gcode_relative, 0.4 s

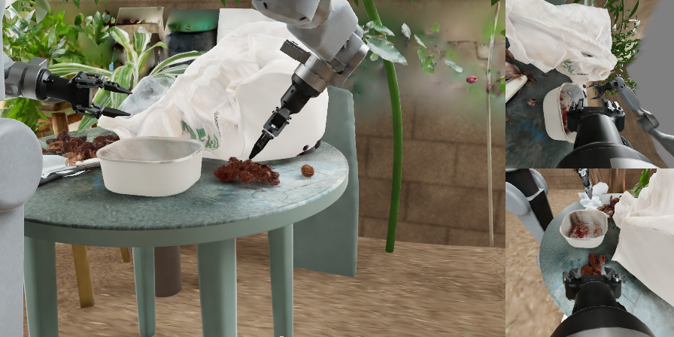R 430 -379 71, -14 58 -80, 98 16 -6, 83. L 385 -100 172, 30 -93 -22, -23 -29 93, 53. Camera -605 -702 359, 91 29 -29, 30 -95 0

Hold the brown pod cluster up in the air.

T1 G91 G1 X0.0 Y-1.7 Z-0.5 A-0.2 B0.5 C0.1 S83.3
T2 G91 G1 X0.0 Y0.0 Z0.0 A0.0 B0.0 C0.0 S51.9
